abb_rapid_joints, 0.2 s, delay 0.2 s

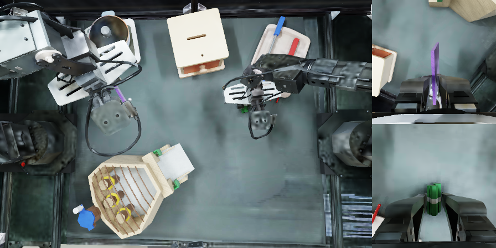R joints -29 15 27 15 57 -133, 119 -158 15, -26 -4 -96, -10 99 -1, 20. L joints 21 -8 6 0 90 79, 125 179 250, 0 0 -100, -52 86 0, 5. Camera -1 5 702, 9 3 -100, 0 -100 -3
T_ROB_R: MoveAbsJ [-28.6,15.4,26.6,15.2,56.8,-133.1], vmax, fine, tool0;
T_ROB_R: g_MoveTo 19.9;
T_ROB_L: MoveAbsJ [21.4,-8.1,6.3,0.1,90.3,79.2], vmax, fine, tool0;
T_ROB_L: g_MoveTo 5.0;

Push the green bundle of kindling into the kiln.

T_ROB_R: MoveAbsJ [-23.7,12.5,22.6,16.8,59.0,-117.8], vmax, fine, tool0;
T_ROB_R: g_MoveTo 0.0;
T_ROB_L: g_MoveTo 0.0;
